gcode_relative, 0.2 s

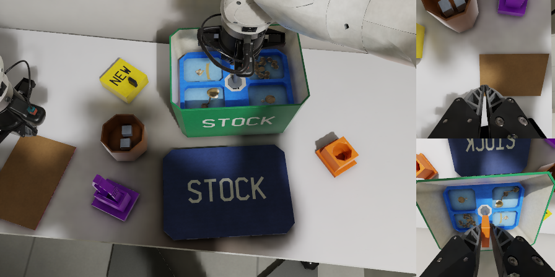R 518 -6 189, 18 2 -98, -8 100 0, 13. L 375 412 78, 0 1 -100, -98 22 0, 0. Camera 88 12 787, 39 4 -92, 9 -100 0

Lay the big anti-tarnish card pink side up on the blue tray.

T1 G91 G1 X-6.5 Y-0.2 Z0.4 A0.2 B-3.6 C0.4 S0.0
